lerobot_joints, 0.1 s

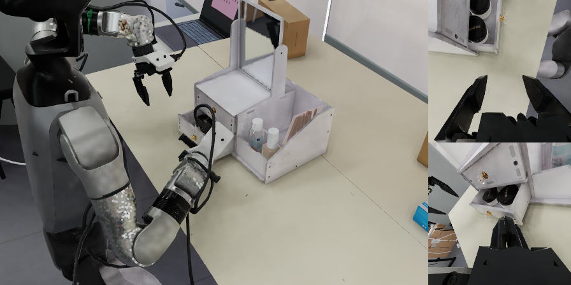R joints -12 -27 17 -24 65 46 -6, 268 -5 43, 56 71 -42, 49 -69 -53, 0. L joints -51 89 -43 -21 -35 39 -63, 238 178 88, 7 -39 -92, -98 -18 0, 59. Camera -95 -693 712, 38 67 -64, 87 -49 0
{"right_j1.pos": -12.3, "right_j2.pos": -26.6, "right_j3.pos": 16.7, "right_j4.pos": -23.7, "right_j5.pos": 64.8, "right_j6.pos": 46.2, "right_j7.pos": -6.1, "right_grip.pos": 0, "left_j1.pos": -50.6, "left_j2.pos": 89.1, "left_j3.pos": -43.5, "left_j4.pos": -20.7, "left_j5.pos": -35.0, "left_j6.pos": 38.8, "left_j7.pos": -62.7, "left_grip.pos": 75}

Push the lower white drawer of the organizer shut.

{"right_j1.pos": -21.0, "right_j2.pos": -24.8, "right_j3.pos": 16.5, "right_j4.pos": -12.5, "right_j5.pos": 64.2, "right_j6.pos": 46.1, "right_j7.pos": -3.5, "right_grip.pos": 0, "left_j1.pos": -50.4, "left_j2.pos": 89.6, "left_j3.pos": -43.4, "left_j4.pos": -20.3, "left_j5.pos": -35.0, "left_j6.pos": 38.5, "left_j7.pos": -63.0, "left_grip.pos": 74}
